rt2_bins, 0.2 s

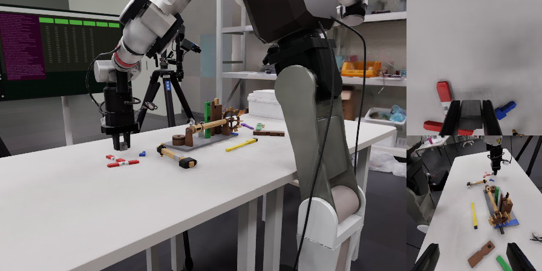R 202 -305 303, -10 84 -53, 99 1 -17, 86. L 341 328 36, -1 0 -100, 2 -100 0, 26. Camera -592 821 316, 72 -66 -24, -68 -74 0

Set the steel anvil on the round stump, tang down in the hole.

0 128 128 128 128 128 128 0 129 128 142 128 128 128 213
